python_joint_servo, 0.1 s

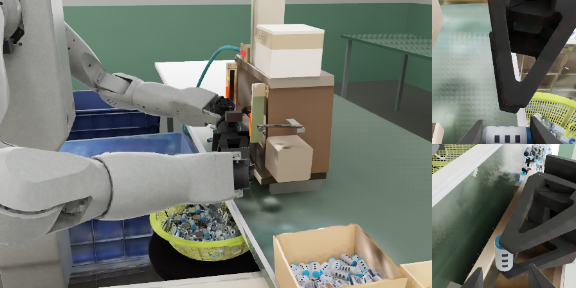R joints -28 -59 53 98 49 40 -2, 541 -141 89, 25 90 -35, 2 35 94, 32. L joints 35 28 -55 -88 26 15 50, 548 -110 84, -3 -92 -40, -100 3 0, 33. Camera 297 -1098 527, 18 92 -35, 98 -19 0
right.servo_j([-0.490, -1.028, 0.920, 1.718, 0.857, 0.690, -0.039])
right.gripper.move(0.032)
left.servo_j([0.619, 0.496, -0.955, -1.534, 0.454, 0.269, 0.871])
left.gripper.move(0.033)

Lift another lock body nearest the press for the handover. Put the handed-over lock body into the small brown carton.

right.servo_j([-0.488, -1.020, 0.922, 1.721, 0.858, 0.665, -0.031])
right.gripper.move(0.033)
left.gripper.move(0.000)
